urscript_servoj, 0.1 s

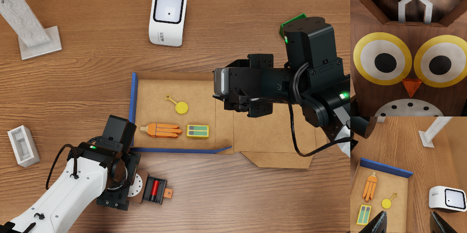R joints 21 80 71 -36 -38 -65, 310 -20 275, 29 77 -56, 89 -1 45, 39. L joints -18 79 32 -43 2 -95, 177 188 23, 1 -5 -100, 98 -20 1, 77. Camera 35 39 905, 32 3 -95, -1 -100 -4
servoj([0.3718, 1.3922, 1.2416, -0.6345, -0.6678, -1.1426]) # right
rq_move(149) # right
servoj([-0.3116, 1.3721, 0.5662, -0.7428, 0.0341, -1.6538]) # left
rq_move(47) # left

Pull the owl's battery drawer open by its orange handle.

servoj([0.3718, 1.3922, 1.2416, -0.6345, -0.6658, -1.1426]) # right
rq_move(146) # right
servoj([-0.3175, 1.3728, 0.5481, -0.7455, -0.0050, -1.6498]) # left
rq_move(104) # left
